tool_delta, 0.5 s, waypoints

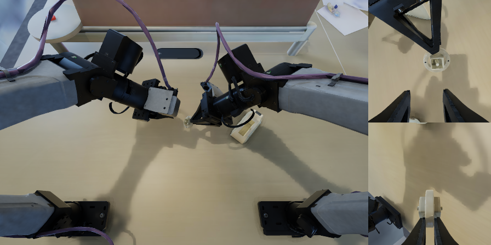R 34 442 195, -67 74 -6, 74 67 1, 8. L -37 413 213, 70 72 2, -24 26 -94, 31. Camera 559, 0 92 39, 100 0 0

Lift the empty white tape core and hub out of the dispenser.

R508490497504506502494 L503503503498501499499
